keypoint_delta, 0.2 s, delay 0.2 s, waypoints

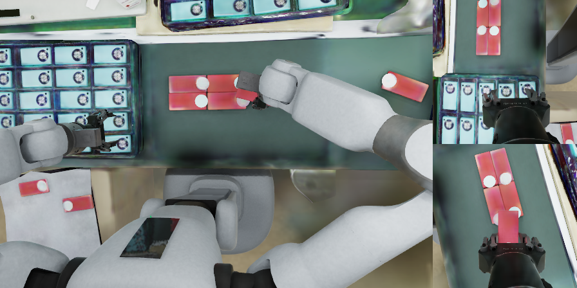R 7 1003 74, -16 99 2, 24 2 97, 55. L -411 925 -32, 12 99 8, 5 7 -100, 72. Camera 1215, -12 99 -8, 99 12 0

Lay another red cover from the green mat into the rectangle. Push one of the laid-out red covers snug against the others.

R470505471509500544487497463 L472493477497502511499498502
